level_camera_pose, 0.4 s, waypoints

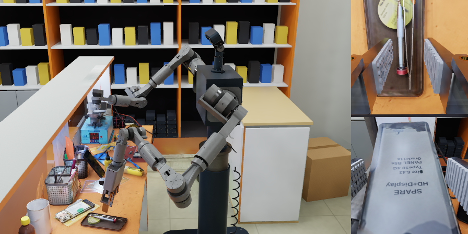R -442 719 2156, -15 31 94, 99 4 14, 71. L -268 859 1334, -25 97 7, 26 0 96, 32. Base. Camera 929, 0 34 94, 100 0 0
R390680789485531594599504514071 L433715584475597507526500596032 B500500500

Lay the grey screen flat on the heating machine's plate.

R385680790486532594599505513064 L433715584475597507526500596034
